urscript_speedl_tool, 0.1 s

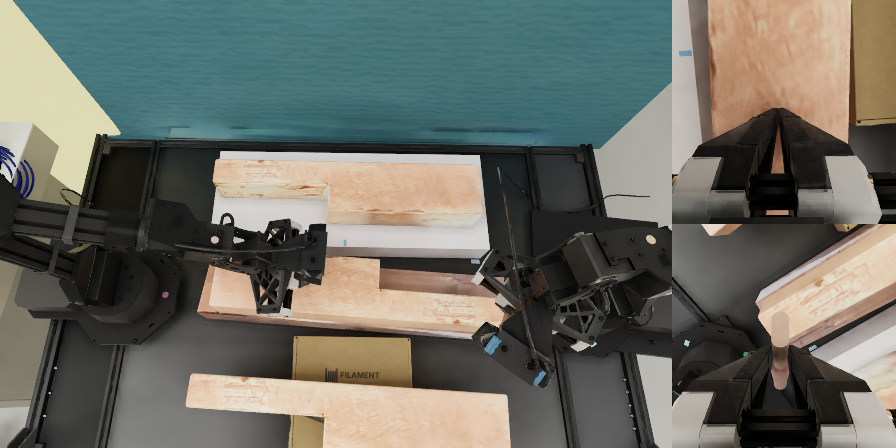R 249 635 106, -2 100 -9, -80 4 60, 11. L -53 754 183, 49 87 -4, -7 -1 -100, 0. Camera 915, 0 94 35, 100 0 0

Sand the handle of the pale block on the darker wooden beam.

speedl(in_tool([-0.024, 0.122, -0.012, 0.19, 0.15, 1.71]), a=5) # right
rq_move(255) # right
speedl(in_tool([0.002, 0.000, -0.003, -0.02, 0.00, 0.04]), a=5) # left
rq_move(255) # left
